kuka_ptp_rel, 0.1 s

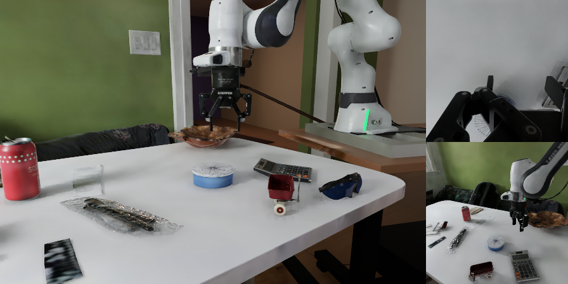R joints 13 22 3 -123 -3 146 -56, 544 161 108, 0 -2 -100, -96 28 -1, 72. Camera 769 948 239, -23 -95 -20, -97 24 0

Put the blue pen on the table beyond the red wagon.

PTP_REL {A1 -1.15, A2 -0.17, A3 -0.23, A4 -0.37, A5 0.13, A6 0.20, A7 -2.11}
GRIP(71.8)
